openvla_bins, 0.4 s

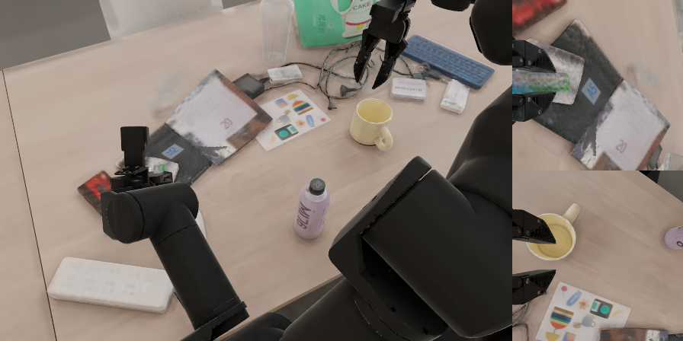R 265 -219 937, -18 77 61, -82 -46 33, 37. L -228 16 905, -3 -15 99, 100 -3 3, 28. Camera 786, 0 -60 -80

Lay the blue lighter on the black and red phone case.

128 128 128 128 128 128 90 116 115 107 123 121 116 0
